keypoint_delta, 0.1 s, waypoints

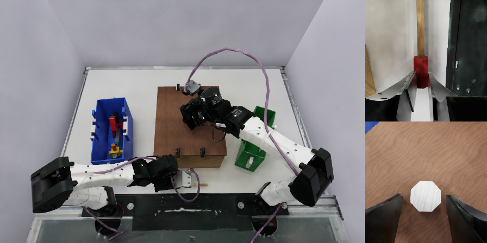R 32 722 465, -59 57 58, 69 -2 72, 57. L -56 920 246, 48 88 6, 1 7 -100, 18. Camera 944, 0 86 51, 100 0 0

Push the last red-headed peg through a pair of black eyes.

R522473483494494501502495506 L493459495500498517501500482
